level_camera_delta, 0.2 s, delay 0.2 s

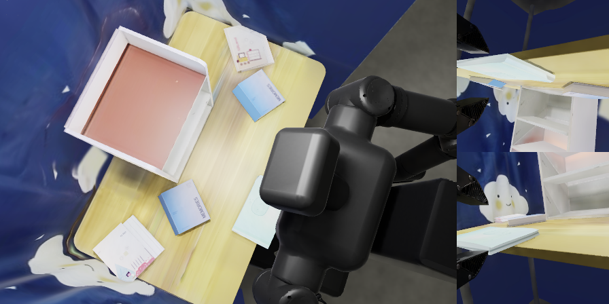R 270 1240 96, -97 18 -15, 19 98 -9, 63. L 170 1240 -124, -47 17 86, -20 -98 9, 62. Camera 1287, 0 98 18, 100 0 0

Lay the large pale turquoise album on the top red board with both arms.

R483537496511503522499 L488537516510503523501
